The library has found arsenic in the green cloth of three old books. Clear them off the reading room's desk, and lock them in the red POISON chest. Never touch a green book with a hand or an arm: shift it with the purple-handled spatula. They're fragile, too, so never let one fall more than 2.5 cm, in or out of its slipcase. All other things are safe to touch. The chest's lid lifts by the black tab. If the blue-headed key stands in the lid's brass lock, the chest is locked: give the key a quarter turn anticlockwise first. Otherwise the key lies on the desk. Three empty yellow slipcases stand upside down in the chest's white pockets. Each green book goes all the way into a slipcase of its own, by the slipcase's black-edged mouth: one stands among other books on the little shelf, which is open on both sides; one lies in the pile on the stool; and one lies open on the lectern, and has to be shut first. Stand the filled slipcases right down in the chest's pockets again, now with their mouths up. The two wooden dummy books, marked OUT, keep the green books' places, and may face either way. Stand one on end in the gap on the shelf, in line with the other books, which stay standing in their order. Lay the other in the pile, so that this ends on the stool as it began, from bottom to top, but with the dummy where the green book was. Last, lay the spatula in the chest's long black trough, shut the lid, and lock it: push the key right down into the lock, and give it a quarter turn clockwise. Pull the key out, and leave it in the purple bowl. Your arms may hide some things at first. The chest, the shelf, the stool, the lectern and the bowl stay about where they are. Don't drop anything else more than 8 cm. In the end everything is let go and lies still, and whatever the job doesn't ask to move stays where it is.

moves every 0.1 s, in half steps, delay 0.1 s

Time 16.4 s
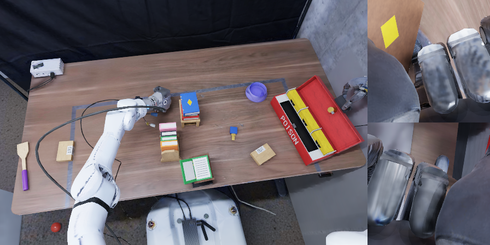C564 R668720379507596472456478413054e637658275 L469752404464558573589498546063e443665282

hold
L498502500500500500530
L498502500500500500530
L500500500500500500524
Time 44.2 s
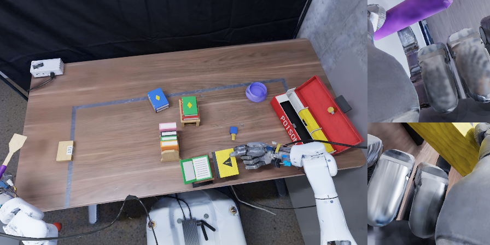C564 R546729327404502472506404472028e612698236 L337720310463588529411458515015e423684191

L706486540481576519490e453394415
L747512528482580509490e454390434
L773532506482580501490e457392452
L787542480481576493490e460398471
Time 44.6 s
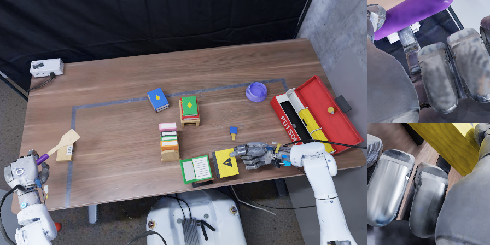C564 R546729327404502472506404472028e612698236 L385717319474588540440453565015e414664176

L787544456480572485490e464408486
L770536435483564479490e468420497
L738526422485554477490e473432506
L699518421485544479490e478446509
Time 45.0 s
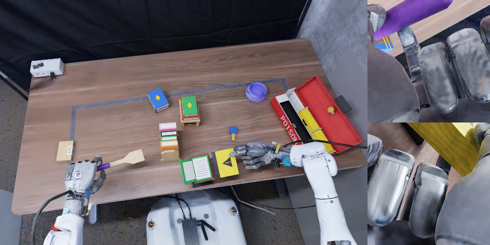C564 R546729327404502472506404472028e612698236 L437722310503593537469466589015e408649174

L649510433489532482490e484462510
L590504456494518489490e490478509
L538504480495508495490e495490505
L513502494
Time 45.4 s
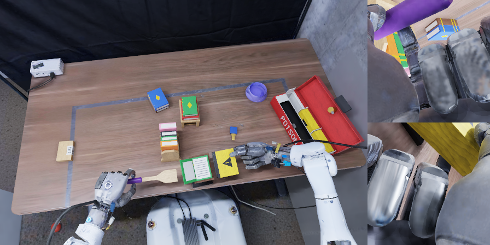C564 R546729327404502472506404472028e612698236 L456723301515594530480473594015e406643175

L504498499
L504498499
L504498499
L504500499
